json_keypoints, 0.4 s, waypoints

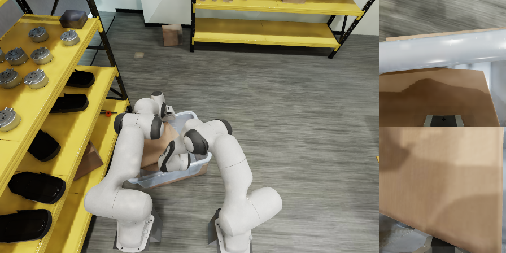R 411 108 275, 13 25 -96, 42 -89 -17, 0. L 664 205 308, -15 -6 -99, 25 -97 2, 0. Camera -164 -13 1559, 55 1 -84, 5 -100 2
{"right": {"points": [395.9, 78.1, 390.8, 406.9, 116.5, 277.2, 415.3, 98.7, 273.7]}, "left": {"points": [682.3, 212.6, 426.2, 666.4, 195.7, 308.0, 661.5, 215.1, 307.6]}}

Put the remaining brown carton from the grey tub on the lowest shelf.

{"right": {"points": [408.7, 59.7, 450.8, 418.0, 99.3, 337.4, 426.0, 81.0, 333.5]}, "left": {"points": [669.3, 198.9, 465.0, 647.2, 180.8, 348.0, 642.2, 200.1, 347.6]}}
